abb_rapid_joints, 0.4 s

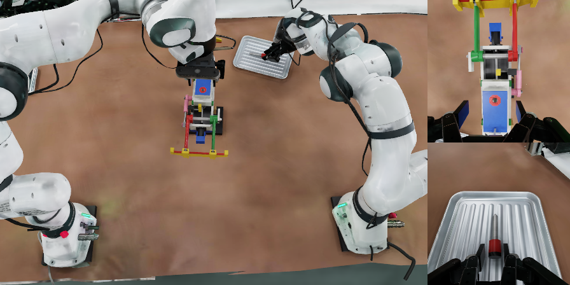R joints 26 55 -18 -84 78 135 -113, 738 -271 23, 22 60 -77, 94 -34 1, 33. L joints 5 27 -73 -94 24 101 115, 358 27 347, -4 0 -100, 9 100 -1, 75. Camera -271 20 1221, 43 -2 -90, -4 -100 0
T_ROB_R: MoveAbsJ [25.7,54.6,-17.8,-84.1,78.5,135.5,-112.7], vmax, fine, tool0;
T_ROB_R: g_MoveTo 32.6;
T_ROB_L: MoveAbsJ [5.2,27.4,-72.8,-94.4,24.5,101.3,115.3], vmax, fine, tool0;
T_ROB_L: g_MoveTo 75.2;

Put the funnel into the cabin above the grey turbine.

T_ROB_R: MoveAbsJ [25.9,54.8,-18.0,-83.7,77.9,135.4,-111.2], vmax, fine, tool0;
T_ROB_R: g_MoveTo 0.3;
T_ROB_L: g_MoveTo 75.7;
